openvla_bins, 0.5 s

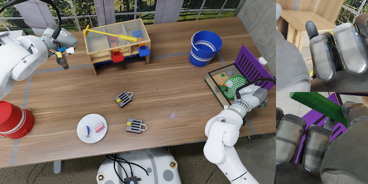R 470 24 733, 72 27 63, -52 82 25, 15, tips -53 -149 231, -51 -173 232, -23 -143 136, -2 -144 133, 17 -150 125. L -263 -122 652, -49 28 83, 10 -93 37, 39, tips -81 139 220, -81 189 221, -45 148 126, -24 151 123, -4 157 116. Camera 772, -1 -47 -89

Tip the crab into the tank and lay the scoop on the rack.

139 136 106 133 117 133 0 128 128 128 128 128 128 128 128 128 128 128 128 128 128 128 108 142 120 126 133 123 102 128 128 128 128 128 128 128 128 128 128 128 128 128 128 128
